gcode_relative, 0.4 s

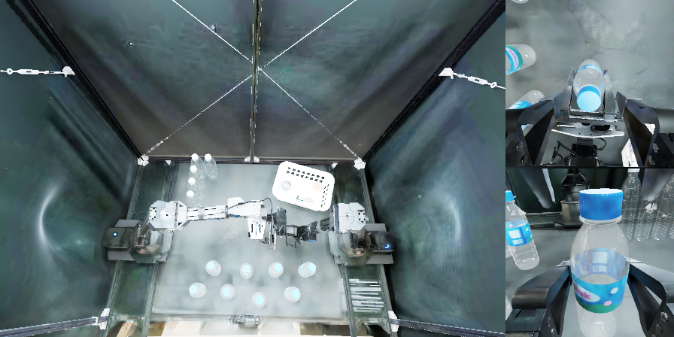R 33 -2 114, 7 100 -1, 100 -7 1, 49. L 34 -12 192, 0 0 -100, 100 2 0, 63. Camera -230 13 1252, 45 -1 -90, 1 -100 2

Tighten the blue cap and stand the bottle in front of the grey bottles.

T1 G91 G1 X0.0 Y0.0 Z0.0 A0.0 B0.0 C0.0 S28.8
T2 G91 G1 X-0.8 Y-0.2 Z-0.6 A0.3 B0.0 C-0.3 S47.1
